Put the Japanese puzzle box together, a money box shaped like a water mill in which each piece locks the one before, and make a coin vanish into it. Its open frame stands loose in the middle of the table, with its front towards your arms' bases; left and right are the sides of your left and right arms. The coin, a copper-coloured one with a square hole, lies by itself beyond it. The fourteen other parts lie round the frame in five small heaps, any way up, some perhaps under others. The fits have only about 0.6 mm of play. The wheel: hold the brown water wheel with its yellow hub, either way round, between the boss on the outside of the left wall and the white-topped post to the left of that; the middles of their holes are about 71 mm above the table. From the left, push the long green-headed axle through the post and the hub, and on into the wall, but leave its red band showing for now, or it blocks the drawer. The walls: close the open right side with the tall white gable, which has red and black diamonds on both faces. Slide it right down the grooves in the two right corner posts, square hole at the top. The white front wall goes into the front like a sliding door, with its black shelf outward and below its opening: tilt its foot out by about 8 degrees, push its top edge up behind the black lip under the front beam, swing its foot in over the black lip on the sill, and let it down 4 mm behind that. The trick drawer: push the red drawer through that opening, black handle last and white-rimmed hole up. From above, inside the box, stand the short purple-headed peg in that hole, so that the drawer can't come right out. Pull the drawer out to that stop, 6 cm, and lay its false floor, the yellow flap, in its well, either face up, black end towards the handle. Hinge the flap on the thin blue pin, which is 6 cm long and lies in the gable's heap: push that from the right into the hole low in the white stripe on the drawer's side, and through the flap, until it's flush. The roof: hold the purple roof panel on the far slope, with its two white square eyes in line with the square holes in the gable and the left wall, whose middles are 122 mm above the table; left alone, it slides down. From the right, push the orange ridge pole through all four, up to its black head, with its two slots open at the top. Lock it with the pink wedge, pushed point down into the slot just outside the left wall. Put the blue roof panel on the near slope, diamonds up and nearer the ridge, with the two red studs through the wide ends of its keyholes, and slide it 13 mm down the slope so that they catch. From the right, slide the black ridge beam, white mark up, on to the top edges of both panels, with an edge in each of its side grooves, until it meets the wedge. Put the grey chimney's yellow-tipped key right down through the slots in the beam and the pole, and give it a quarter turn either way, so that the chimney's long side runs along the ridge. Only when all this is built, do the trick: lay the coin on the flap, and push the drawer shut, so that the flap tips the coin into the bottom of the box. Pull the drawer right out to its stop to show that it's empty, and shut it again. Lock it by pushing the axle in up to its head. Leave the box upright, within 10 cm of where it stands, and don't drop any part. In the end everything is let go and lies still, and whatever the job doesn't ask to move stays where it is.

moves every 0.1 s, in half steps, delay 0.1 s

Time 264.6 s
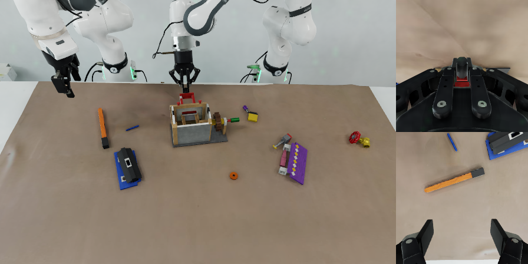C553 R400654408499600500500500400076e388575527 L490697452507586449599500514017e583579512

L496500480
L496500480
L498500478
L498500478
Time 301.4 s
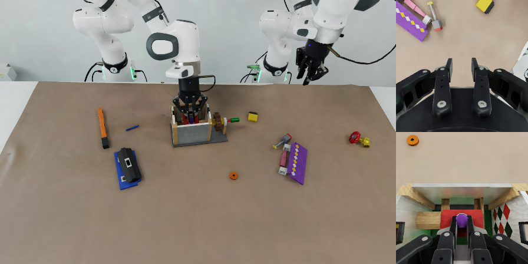C553 R496693408507586449401499485024e414577501 L594654424501600500465500594033e615579542

R500500500500500500507
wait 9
R498480510
R498464520
R495446532
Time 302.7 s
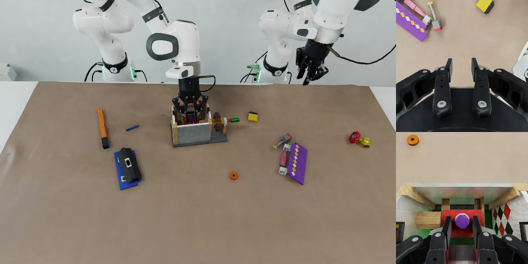C553 R497693409508586450401501485031e414577503 L594654424501600500465500594033e615579542

R489428542
R481410558500498504500
R469402574502500508500
R459418591504500508500
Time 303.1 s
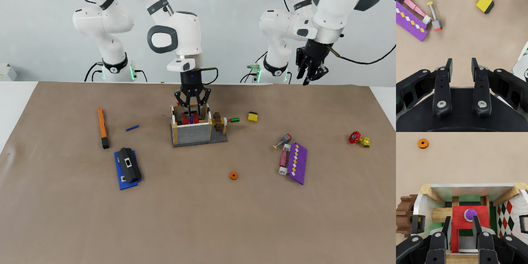C553 R499684413510587452401503485031e413576511 L594654424501600500465500594033e615579542

R456436607506500508500
R454460607508500508500
R454498601508500506505
R457528591510500506505
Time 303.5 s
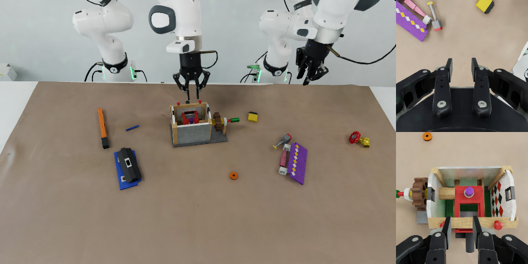C553 R497677426508589455401501485032e410575524 L594654424501600500465500594033e615579542

R461548581510500504505
R467556563510500504500
R473552546506500502500
R482544532
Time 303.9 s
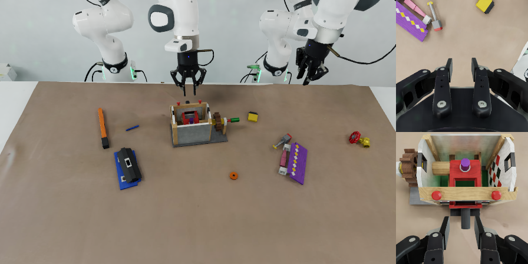C553 R493684434506591459401499485036e408575528 L594654424501600500465500594033e615579542

R488536526
R492532516
R494528508
R494528500
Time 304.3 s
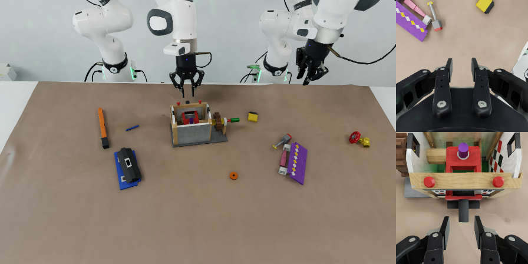C553 R493688436506591459401500485036e409575528 L594654424501600500465500594033e615579542

R496528496
R496528494
R496528494
R498524496
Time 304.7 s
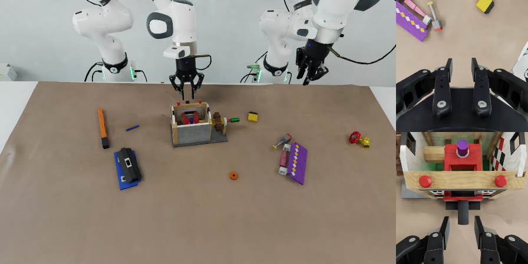C553 R492691435506591459401500485036e410575526 L594654424501600500465500594033e615579542

R498518500
R498512502
R498508502
R498504502
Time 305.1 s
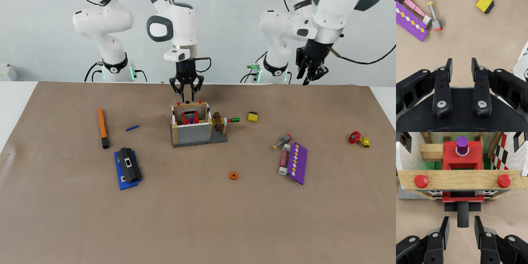C553 R493693435506591459401500485036e411575524 L594654424501600500465500594033e615579542

R498504502
R496504502
R496502502
R496502500
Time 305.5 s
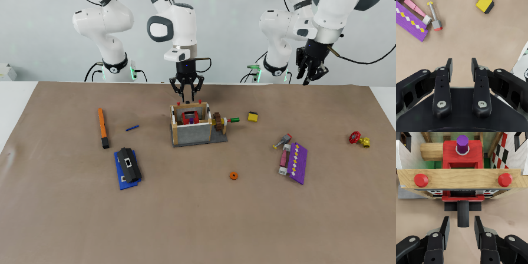C553 R492693435506591459401500485036e411575524 L594654424501600500465500594033e615579542

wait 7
R500504500502500500500
R498508500
R498508498
R500508498
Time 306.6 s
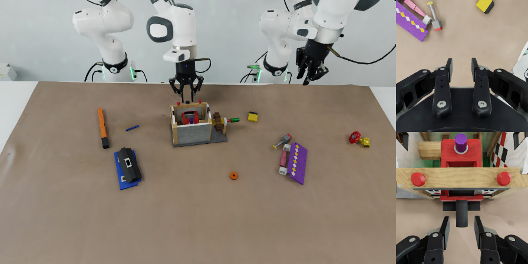C553 R492694435506591459401500485036e411575524 L594654424501600500465500594033e615579542

R502506498
R502504498
R502504500
R502504500
R502504500
R502504498
hold
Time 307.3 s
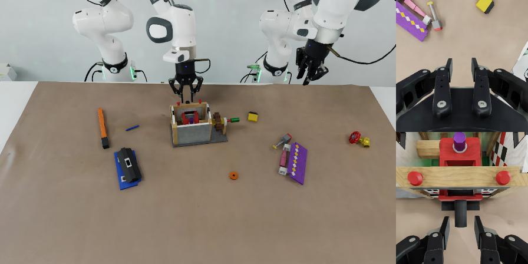C553 R492695435506591460401500486036e411575524 L594654424501600500465500594033e615579542

hold
hold
R502498498
R502496498
R502496498
R502496498
R502496498
R502496498
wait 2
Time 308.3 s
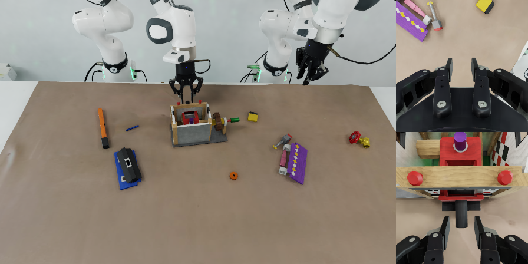C553 R492695435506591460401500485036e411575523 L594654424501600500465500594033e615579542

hold
R500504498
R500510496
R500514496
R500518494
R504514496
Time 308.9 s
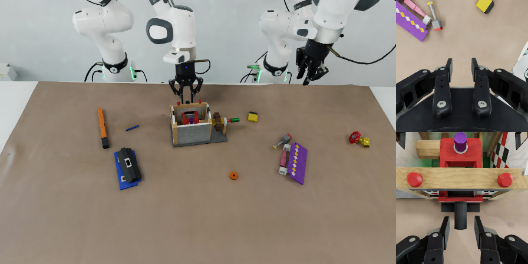C553 R491696434505591460401499484036e412575523 L594654424501600500465500594033e615579542

R506510498
R508506500
R506504502
R506504502
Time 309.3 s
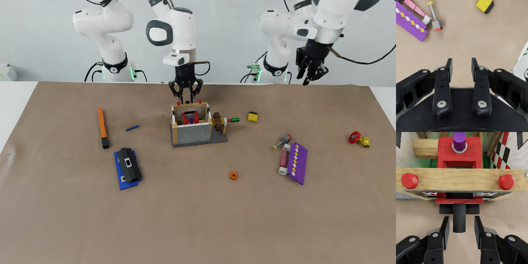C553 R492696434506592460401499484036e412575521 L594654424501600500465500594033e615579542

R504504502
R502504502
hold
hold
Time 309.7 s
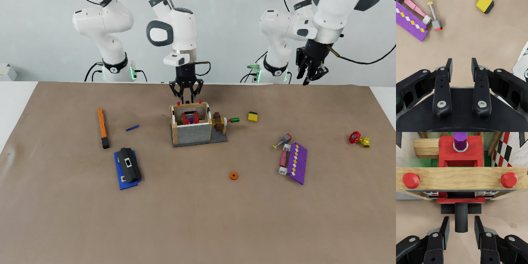C553 R492697434506592460401500485036e412575521 L594654424501600500465500594033e615579542

R500500504
R498500510
R498500510
R498498508
R496498508
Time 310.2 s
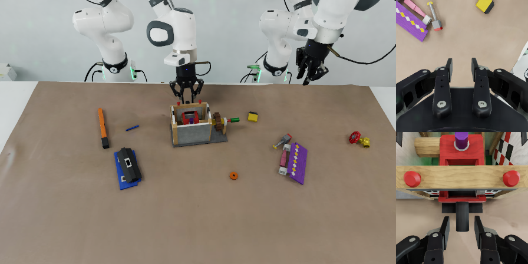C553 R493697435506592460401500485036e412575521 L594654424501600500465500594033e615579542

R496498506
R496498506
R496498506
R496498506
R496498506
R496498506
R496498506
R496498506
R496498506
R494498504
R494498502
R494496500
R496494500
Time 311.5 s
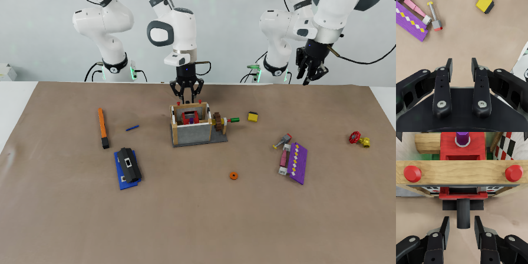C553 R492698435506592461401500485036e412575521 L594654424501600500465500594033e615579542

R496494498
R498496500
hold
hold
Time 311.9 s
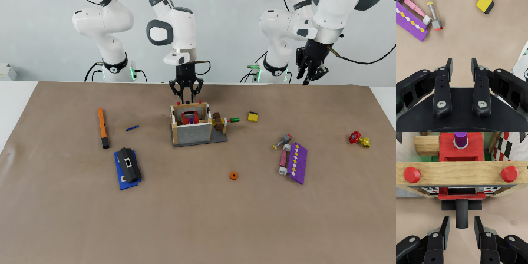C553 R492697435506591460401500486036e412575522 L594654424501600500465500594033e615579542

R500502500500498502464
R500502500500498500464
R500502498500498500466
R500500498500498500483
